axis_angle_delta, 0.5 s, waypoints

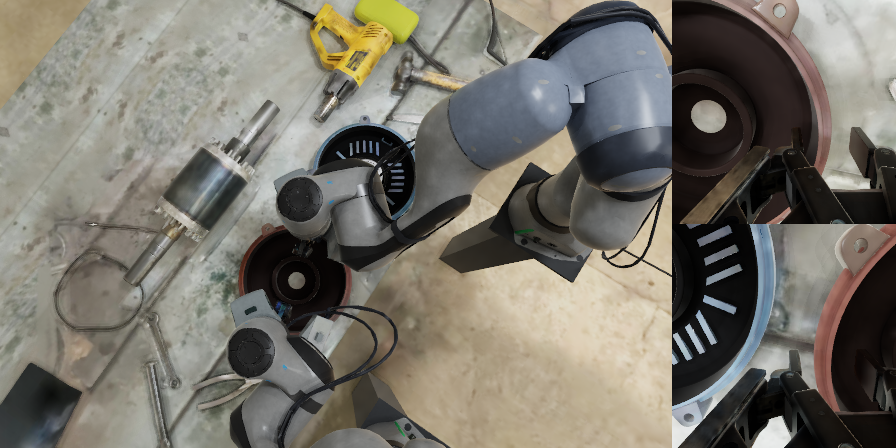R 405 11 73, -1 -2 -100, -25 97 -1, 47. L 343 238 79, 2 0 -100, -23 97 -1, 42. Camera 279 108 1130, 9 -13 -99, -82 -57 0

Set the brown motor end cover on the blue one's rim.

right position: -0.1 0.4 -2.6; rotation: 0.96 -0.27 -0.02 1.0; gripper: 4.6
left position: 0.7 -0.1 -3.3; rotation: 0.19 0.90 0.39 1.4; gripper: 4.2
